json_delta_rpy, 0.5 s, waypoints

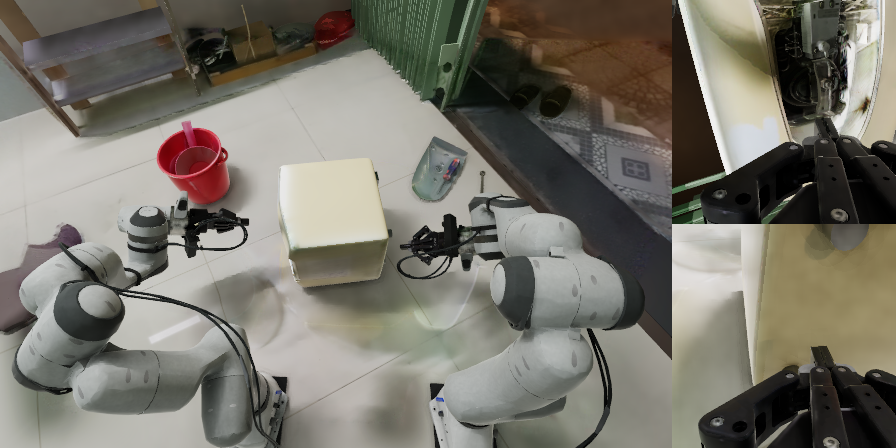R 441 -139 168, 9 91 -41, 99 -3 15, 0. L 482 371 231, 22 -91 -36, 3 37 -93, 0. Camera -111 41 1218, 52 4 -86, 4 -100 -2

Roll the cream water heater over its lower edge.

{"right": {"position": {"x": -0.5, "y": 14.7, "z": -5.7}, "rotation": {"roll": 3.3, "pitch": 2.8, "yaw": -2.8}}, "left": {"position": {"x": 5.1, "y": -5.7, "z": -5.7}, "rotation": {"roll": -3.0, "pitch": 0.9, "yaw": -0.7}}}
